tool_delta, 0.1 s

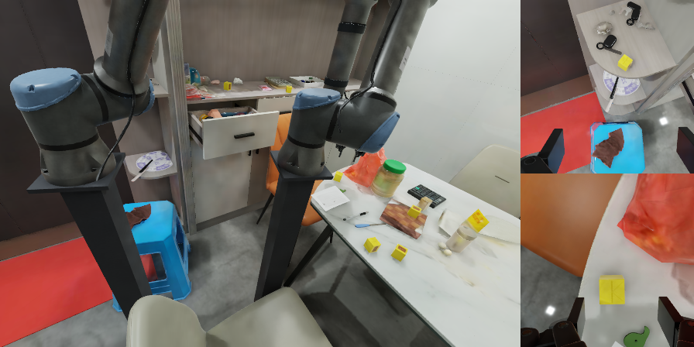R 463 489 900, 8 98 15, 88 0 -47, 60. L -567 -51 840, -11 86 49, 97 -1 23, 87. Camera 620, 6 57 82, 99 -11 0

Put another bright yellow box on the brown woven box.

R500491519500500501499
